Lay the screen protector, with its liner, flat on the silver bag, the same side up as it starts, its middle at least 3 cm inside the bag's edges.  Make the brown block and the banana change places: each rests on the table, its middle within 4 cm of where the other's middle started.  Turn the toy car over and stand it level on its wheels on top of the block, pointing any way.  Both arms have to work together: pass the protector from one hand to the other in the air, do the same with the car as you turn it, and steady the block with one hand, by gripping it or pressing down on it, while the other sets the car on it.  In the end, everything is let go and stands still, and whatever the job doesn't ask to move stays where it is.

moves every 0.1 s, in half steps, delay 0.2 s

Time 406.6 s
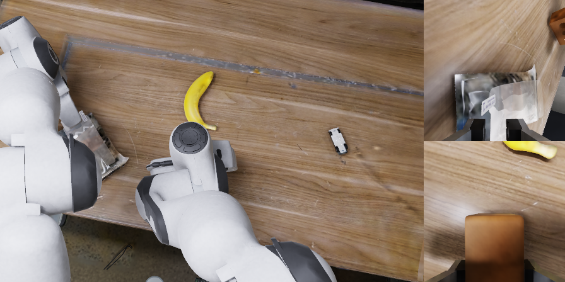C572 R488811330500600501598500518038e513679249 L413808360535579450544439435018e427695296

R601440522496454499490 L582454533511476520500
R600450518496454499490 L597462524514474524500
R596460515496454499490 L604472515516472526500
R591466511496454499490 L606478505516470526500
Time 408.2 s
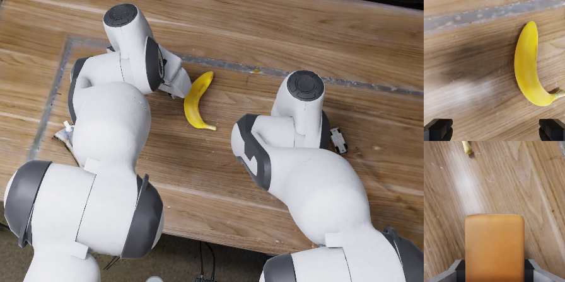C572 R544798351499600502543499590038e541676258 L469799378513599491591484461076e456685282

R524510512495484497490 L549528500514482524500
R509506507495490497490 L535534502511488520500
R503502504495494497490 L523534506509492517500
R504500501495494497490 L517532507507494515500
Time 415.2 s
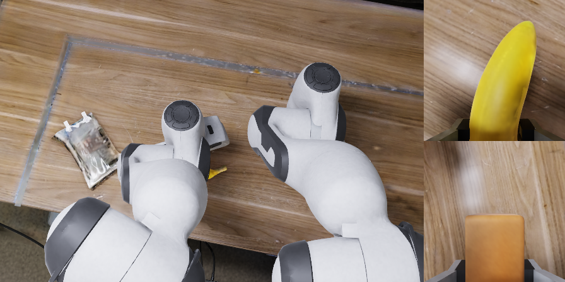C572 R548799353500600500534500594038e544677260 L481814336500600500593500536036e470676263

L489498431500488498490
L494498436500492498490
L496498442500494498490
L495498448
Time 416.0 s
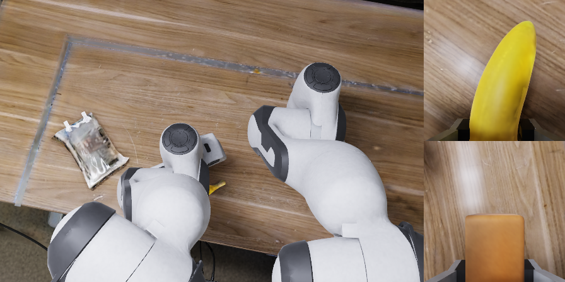C572 R548799353500600500534500594038e544677260 L480817328499600500591501541036e470676261

L491502471
L490500473
L488498476
L488498478
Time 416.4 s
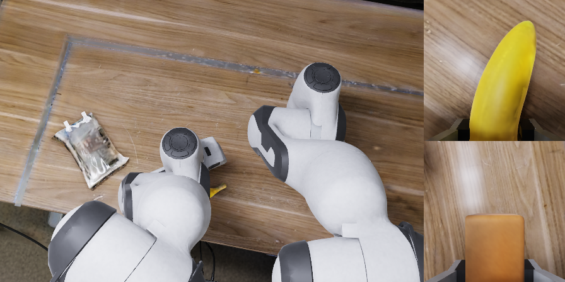C572 R548799353500600500534500594038e544677260 L481818327500600500591500542036e470676261

L488498478
L488498478
L490496479
L493494485
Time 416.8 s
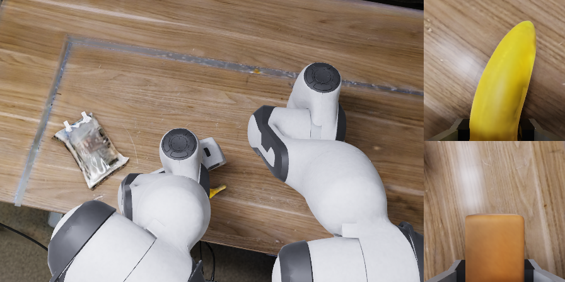C572 R548799353500600500534500594038e544677260 L480819326499600500591501542036e470676261

L498490490
L501490494
L502490498
L502492500
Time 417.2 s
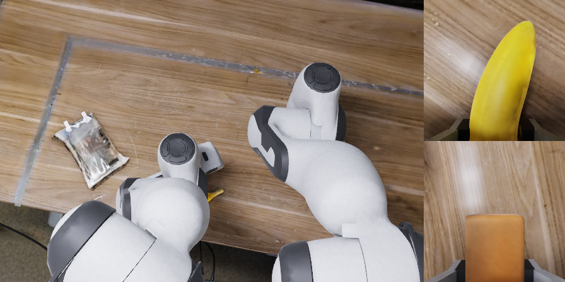C572 R548799353500600500534500594038e544677260 L479819324499600500591501541036e470675261

L502496500
hold
hold
hold
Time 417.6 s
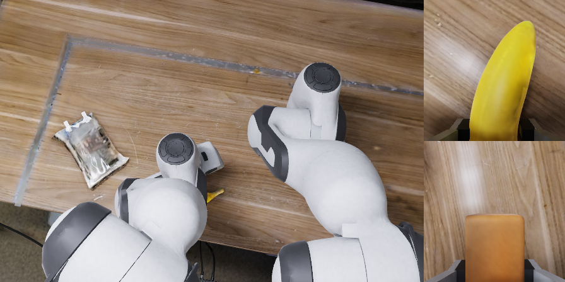C572 R548799353500600500534500594038e544677260 L479818324500600500591500541036e469674261

hold
L500502502498500500534
L500502502498500500534
L500502502498500500533
L500502502498500500513
hold
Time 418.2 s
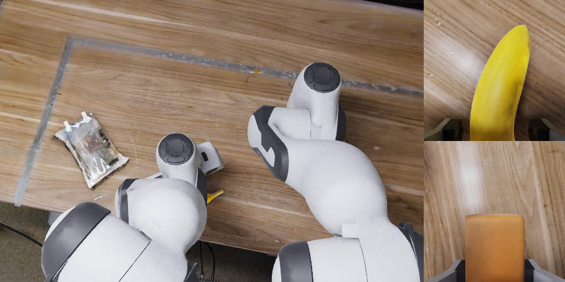C572 R548799353500600500534500594038e544677260 L479818324500600500591500541071e469674261

hold
hold
L497478507
L495454509
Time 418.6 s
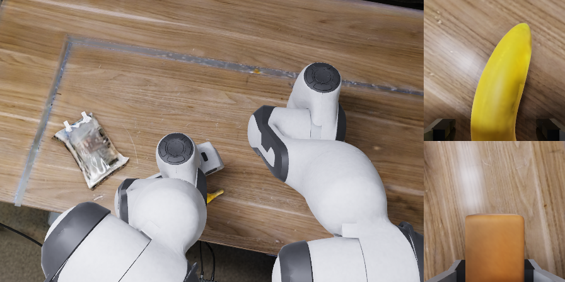C572 R548799353500600500534500594038e544677260 L479818323500600499591500542071e468674260

R489500506 L490426512495494495500
R475500510 L488404512488490490500
R474500512 L490416504488488490500
R451500522 L490424502481482485500
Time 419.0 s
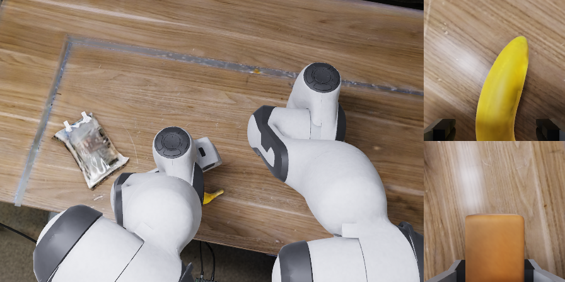C572 R547799353500600500534500594038e544677260 L478812326502600497590499543071e465671259

R435502533 L489436498475476482500
R418506544 L486446502468472479500
R409510548 L484446513466468475500
R409516550 L484446523465466473500
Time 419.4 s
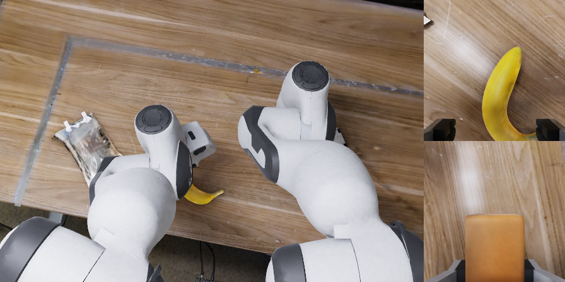C572 R539798356500600502535499594038e541678260 L476802326513598485586496551071e456665256

R411518549 L485448529465464473500
R413518551 L487452531465464473500
R413518551 L487456533465464473500
R413520553 L485462535465464473500
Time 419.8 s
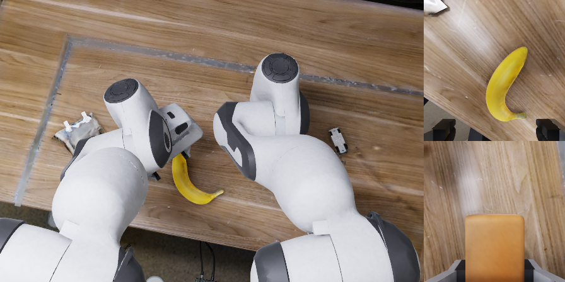C572 R525799361500600502535498594038e536682263 L473794328531590470577495564071e449664258

R413520553 L482468539464464476500
R413524553 L479476544462466478500
R413526551 L478486548460466478500
R415530551 L478496552458468479500
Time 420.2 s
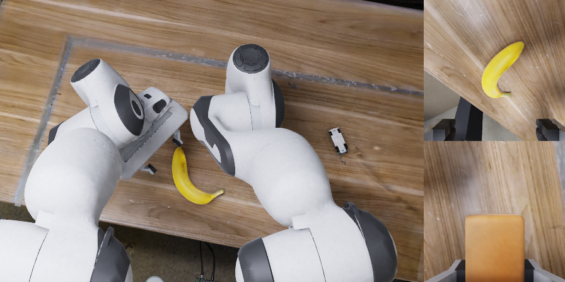C572 R511801366500600502534498594038e531688266 L470784332552577462564494577071e445665262

R417532550 L479504556458468481500
R425534549 L477510558458468481500
R433536546 L480512560456468481500
R448536539 L480512560456470479491
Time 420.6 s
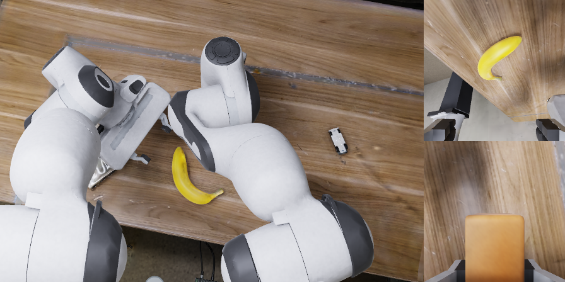C572 R497805372500600501534499594038e526697270 L466779338570558459549502587071e442669271

R459536535 L482514562456470477491
R472532529 L482518564456470477500
R480530524 L484522563456470477500
R487524518 L484524563454472477500
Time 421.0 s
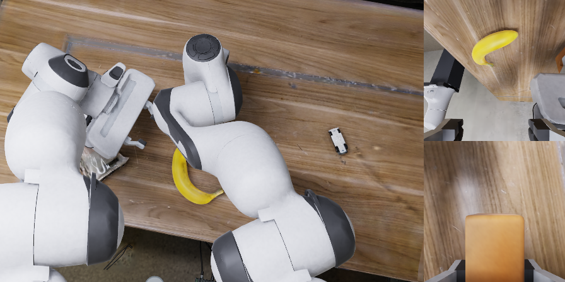C572 R491810375500600501534499594038e523705273 L462776345584539463536512593060e439676279

R490520514 L486526563453472475500
R494514511 L490530564453474475500
R497508509 L492534564453474475500
R497504509 L496538561455476475500
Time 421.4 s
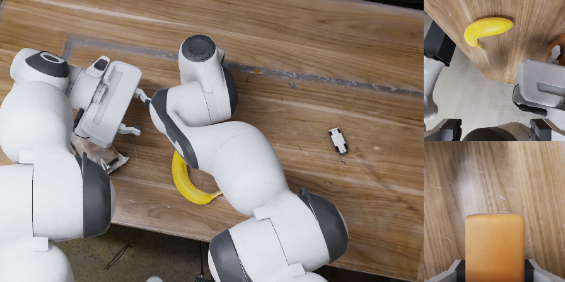C572 R489813376500600502534499594038e522708274 L460776353593521470525523594060e435683286

R499502508 L500538559458476477500
R499502508496500501540 L503536544465484484500
R499502506496500501540 L505534532474490490500
R507482505496500501539 L505528519481498495500
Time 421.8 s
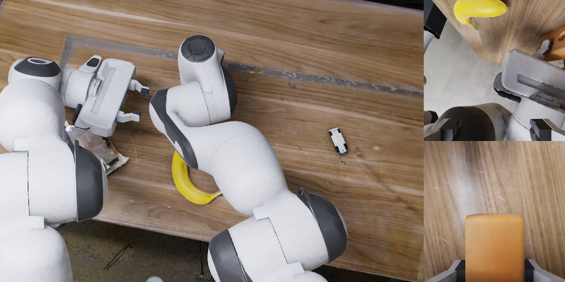C572 R489813376500600501534499594039e522709274 L459777360598503481516536592060e431690292

R518460501496500501518 L506522513486500498500
R540442495 L506520509488502500500
R557428487498502502500 L506522509488502502500
R555430479 L505522507488502502500
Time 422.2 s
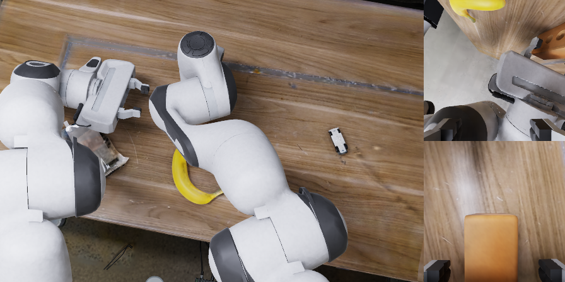C572 R491811378501600500535499594078e523708274 L459778362598500483516539591060e429692294

R567436465496506503500 L505522507490500502500
R577446453496510501500 L503518506494500501500
R588456445496516501500 L501512504
R598462443496524501500 L500504502
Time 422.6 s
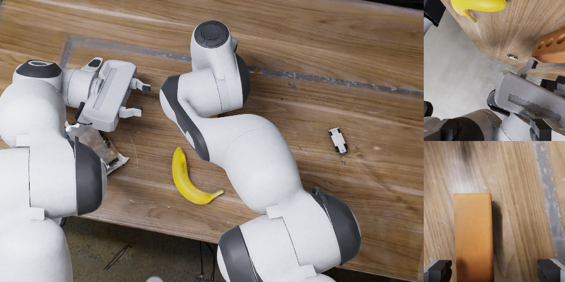C572 R499803379501600501539499592077e527702273 L460780362598500482516543589060e430694295

R602468445498530502500
R602474445500532502500 L500494500
R600480445503534504500 L500494498
R598484443503536506500 L499494496
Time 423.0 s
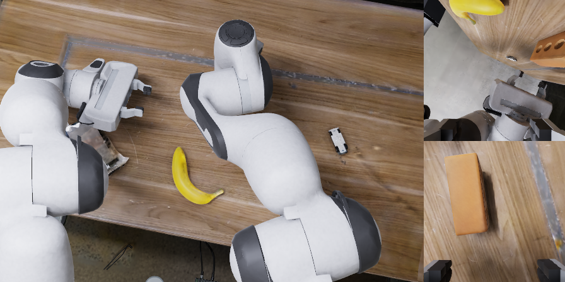C572 R513800375502600499550500587077e532695271 L460782363598500482516543589060e430695295

R594488444503536506500 L499496496
R594490444501536506500 L499496496
R594492446501536506500 L499496496
R593494448503536508500 L499496496
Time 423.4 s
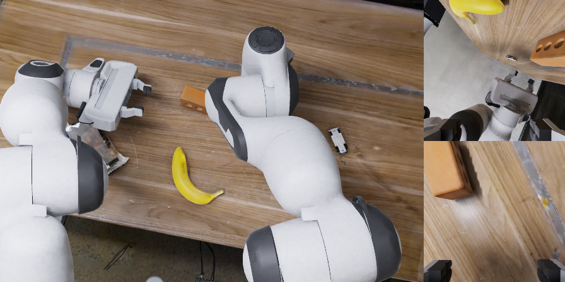C572 R528800371503600499564499577077e536690269 L460781363598500482516543589060e430695295

R593496448503538508500 L499496496
R593498448503538508500 L499496496
R590502447503538506483 L499496496
R591504449505538505483 L499496496
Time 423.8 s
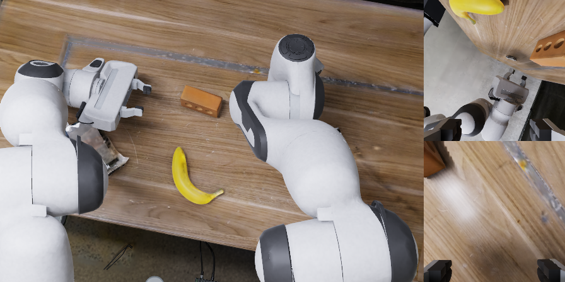C572 R543801367503600498576499565077e541687268 L460781363598500482516543589060e430695295

R589508449505538505494 L499496496
R587510449505538505508 L499496496
R585514449503536506500 L499498496
R579516452505534505500 L501500496
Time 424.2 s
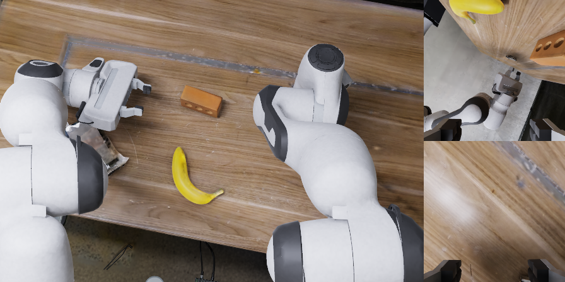C572 R557805363503600498586499551060e545686267 L460781363598500482516543589060e430695295

R559510462505526505500 L501500496
R547514466505522505500
R536516470505516505500
R532520472505514505500
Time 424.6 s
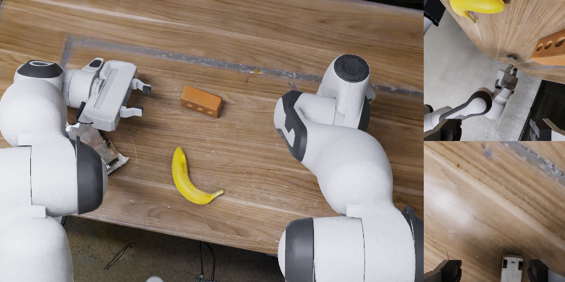C572 R567808360502600498592499539059e548686268 L459781363598500482516543589060e430695295

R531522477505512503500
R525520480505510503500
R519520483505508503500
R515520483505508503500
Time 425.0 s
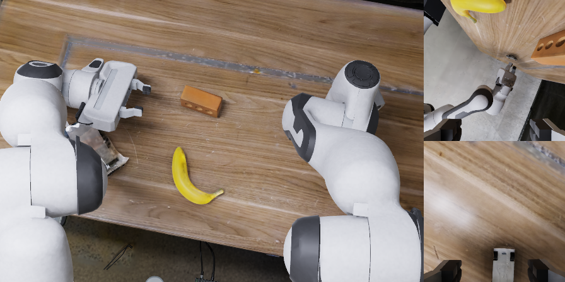C572 R572810358501600498594500535059e550687268 L459781363598500482516543589060e429694295

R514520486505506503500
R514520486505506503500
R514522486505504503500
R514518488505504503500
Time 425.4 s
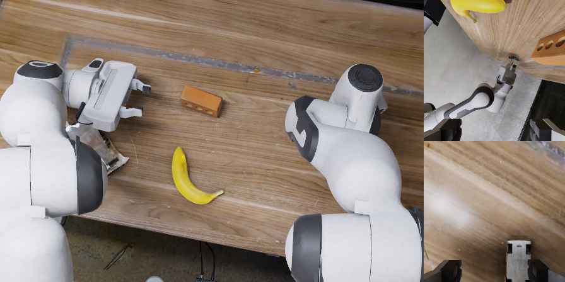C572 R573813357502600497594499534059e551688269 L459781363598500482516543589060e429694295

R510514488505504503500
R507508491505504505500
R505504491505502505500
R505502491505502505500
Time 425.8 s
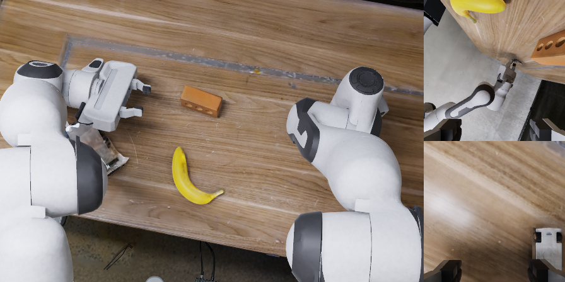C572 R574814356502600497594499533059e551689270 L460781363598500483516543589060e430694295

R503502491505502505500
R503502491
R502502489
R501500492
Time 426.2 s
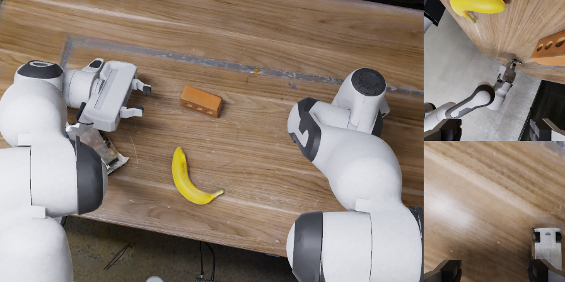C572 R575815356500600499595500532059e551689270 L460781363598500483516543589060e430694295

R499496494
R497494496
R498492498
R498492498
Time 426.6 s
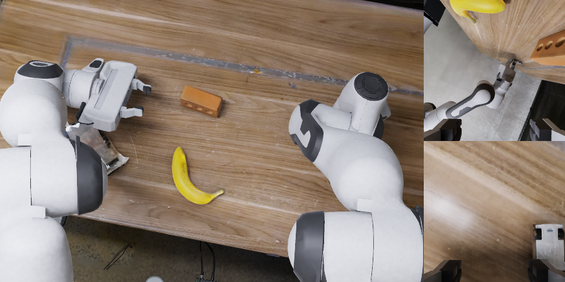C572 R575816355500600499595501532059e551689270 L460781363598500483516543589060e430694295

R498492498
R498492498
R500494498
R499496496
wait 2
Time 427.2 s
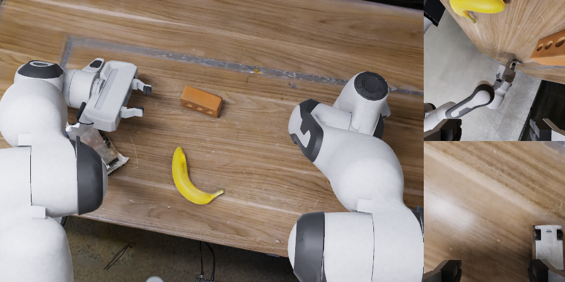C572 R575815356499600500595501532059e551688269 L460781363598500482516543589060e430694295

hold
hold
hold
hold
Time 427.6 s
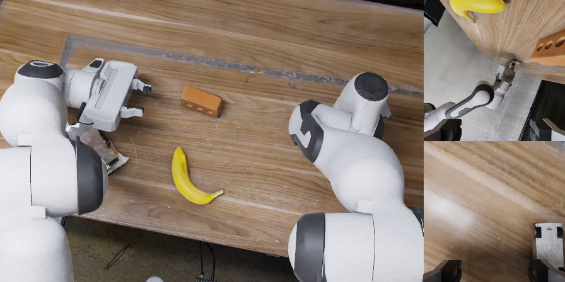C572 R575814355499600499595501532059e552688269 L460781363598500482516543589060e430694295

R511492508
R521484517
R537482528500498498500
R546484535
R549490537
R546498535
R533506529
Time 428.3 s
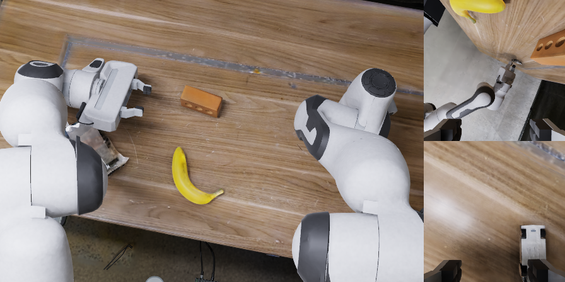C572 R579811358499600501595501532059e553688269 L460781363598500482516543589060e430694295

R527516528497496496500
R523526527497496496500
R523530527497496496500
R525532528
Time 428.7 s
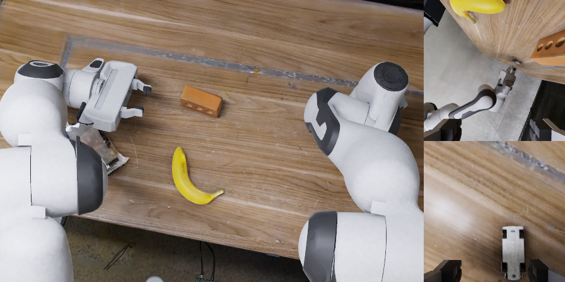C572 R583809360498600501594501533059e555688269 L460781363598500482516543589060e430694295

R525532528
R525532528
R521528527
R516526524
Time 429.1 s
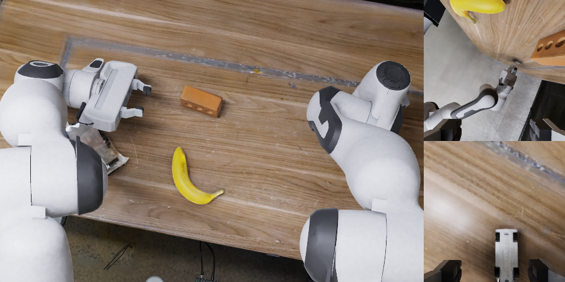C572 R585811361499600501594501533059e556690270 L460781363598500482516543589060e430694295

R511522520
R509520519
R507520517
R507516517
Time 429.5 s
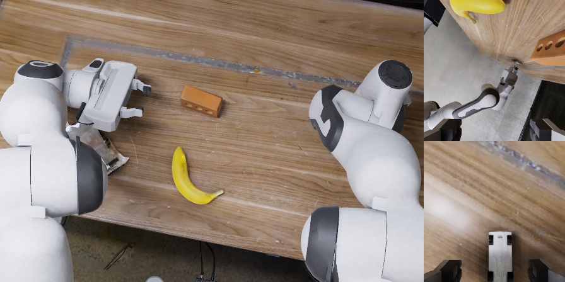C572 R586812362499600501594501533059e557692271 L460781363598500482516543589060e430694295

R507512515
R506506509
R503498506
R502494500
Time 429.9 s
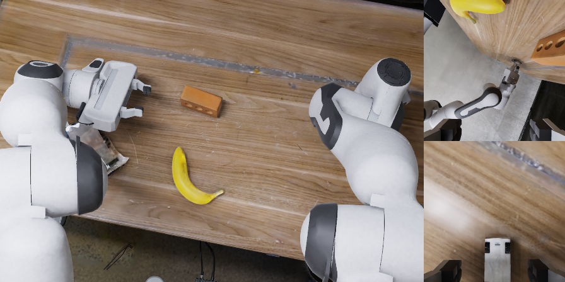C572 R587815364499600500594501534059e557694273 L460781363598500482516543589060e430694295

R500492498
R497494496
R497494494
R497494494
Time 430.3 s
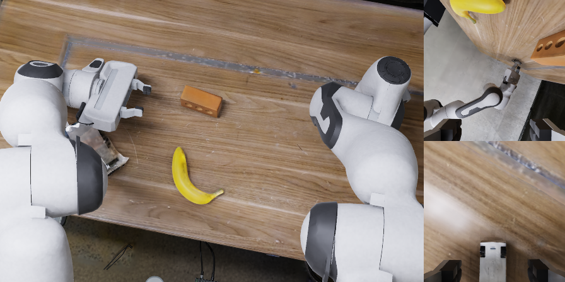C572 R587815365500600500594500535059e557695273 L460781363598500482516543589060e430694295

R497494494
R497494494
R497494494
R499494494
R499494494
R499496494
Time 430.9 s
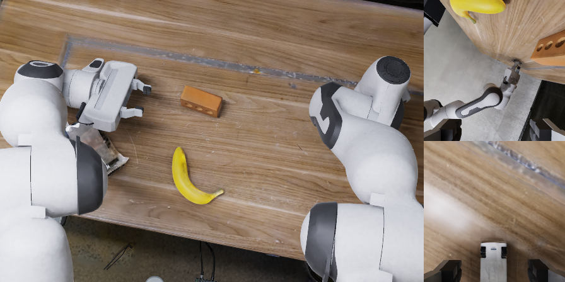C572 R587815365500600500594500534059e557695273 L460781363598500482516543589060e430694295

R499498494
R499498494
R499500496
hold
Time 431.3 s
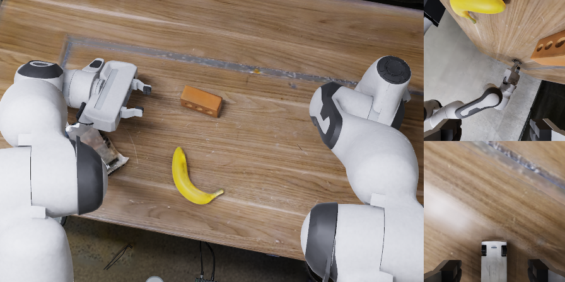C572 R587814364500600500594500534059e557695273 L460781363598500482516543589060e430694295

hold
hold
hold
R499506506
